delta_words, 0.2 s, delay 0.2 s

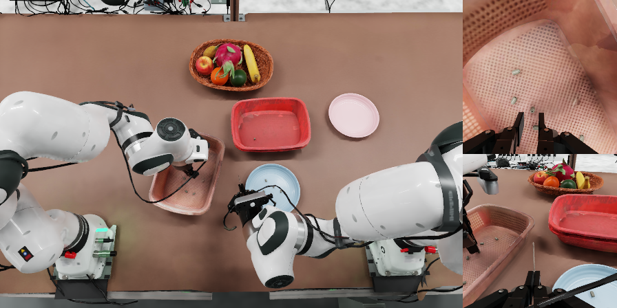R 31 934 225, -22 57 79, 96 -1 27, 4. L -168 1010 311, -2 100 0, 72 1 -69, 22. Camera 1049, 0 94 35, 100 0 0

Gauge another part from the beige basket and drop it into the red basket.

R right 0 close 4 L left 1 down 3 tipaway 1 tipright 1 close 1
